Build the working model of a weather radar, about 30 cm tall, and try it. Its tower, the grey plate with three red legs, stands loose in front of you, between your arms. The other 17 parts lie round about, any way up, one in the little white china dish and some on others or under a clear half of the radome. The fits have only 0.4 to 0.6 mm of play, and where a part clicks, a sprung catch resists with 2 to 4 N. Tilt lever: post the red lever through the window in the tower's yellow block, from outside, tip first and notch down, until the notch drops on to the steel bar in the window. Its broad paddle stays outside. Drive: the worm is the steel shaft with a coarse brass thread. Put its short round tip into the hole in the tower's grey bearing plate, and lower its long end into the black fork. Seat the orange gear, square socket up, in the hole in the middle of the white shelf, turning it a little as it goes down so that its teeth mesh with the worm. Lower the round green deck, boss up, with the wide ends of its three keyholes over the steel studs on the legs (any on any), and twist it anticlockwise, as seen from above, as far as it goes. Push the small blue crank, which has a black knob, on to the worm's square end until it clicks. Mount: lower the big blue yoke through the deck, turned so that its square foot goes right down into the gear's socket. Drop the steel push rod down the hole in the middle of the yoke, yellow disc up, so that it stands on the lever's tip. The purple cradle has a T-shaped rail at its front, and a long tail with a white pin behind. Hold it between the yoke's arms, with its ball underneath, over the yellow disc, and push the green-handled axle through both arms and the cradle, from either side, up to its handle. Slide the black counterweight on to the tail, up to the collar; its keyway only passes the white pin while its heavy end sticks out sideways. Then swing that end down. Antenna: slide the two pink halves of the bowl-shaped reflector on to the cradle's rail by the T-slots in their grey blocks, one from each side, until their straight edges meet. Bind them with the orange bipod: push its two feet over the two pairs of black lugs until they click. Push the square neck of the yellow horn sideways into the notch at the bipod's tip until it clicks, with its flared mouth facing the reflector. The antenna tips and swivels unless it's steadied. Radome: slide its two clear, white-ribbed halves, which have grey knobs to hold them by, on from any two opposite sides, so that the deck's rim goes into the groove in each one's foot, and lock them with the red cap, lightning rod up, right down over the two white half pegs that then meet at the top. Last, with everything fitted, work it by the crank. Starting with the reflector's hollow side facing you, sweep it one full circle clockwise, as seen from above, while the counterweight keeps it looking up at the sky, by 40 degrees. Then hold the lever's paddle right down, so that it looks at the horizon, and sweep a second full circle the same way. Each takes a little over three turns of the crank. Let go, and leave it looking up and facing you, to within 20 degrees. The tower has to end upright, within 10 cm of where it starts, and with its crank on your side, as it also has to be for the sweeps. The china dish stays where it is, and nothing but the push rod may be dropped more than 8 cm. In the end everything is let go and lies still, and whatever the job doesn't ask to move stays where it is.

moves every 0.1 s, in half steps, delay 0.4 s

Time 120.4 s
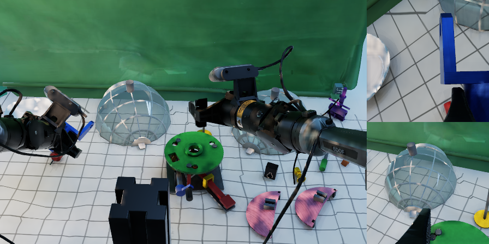C540 R518626416459543581591525533086 L442655424511563577577544453034

R480482419441540559500 L634400431556550491490
R477486411439538557500 L630400419553552487490
R475488411441532549500 L621404413549550483490
R475490413444526545500 L615408410547548479490
R480492431458518532500 L600420428539540480490
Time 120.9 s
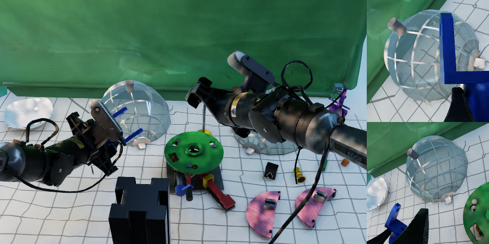C540 R515620404462556574573567487086 L470646412538541583556561444034

R485494447469512522500 L587430445533534480490
R492496470482508509500 L565444474525522483490
R497498484490504503500 L550458493519514485490
R500500494 L532464502515506489490
L520458505515504489490
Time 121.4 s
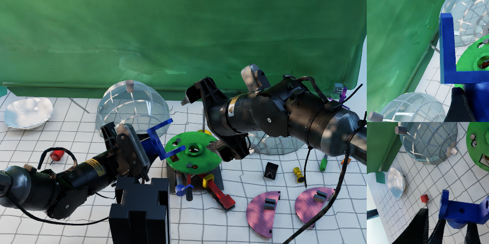C540 R511618389457566562547575453086 L490637397563522575543570443034

L512452505515502487490
L510452507513502487490
L510452507513502487490
L508454508511502487490
L508462506509502489490
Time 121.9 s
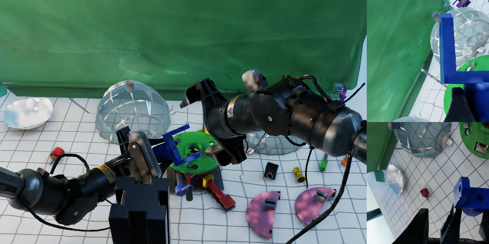C540 R510617387456568559543574447086 L497638394568519570540572443034

L504474502506500492490
L502486500
L500494498
L500496498
hold
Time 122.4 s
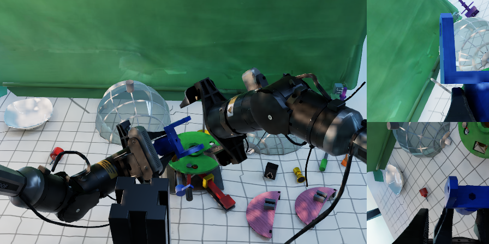C540 R510617386456568558543573447086 L498633395569512571543572446034

hold
hold
hold
hold
hold
R498508504
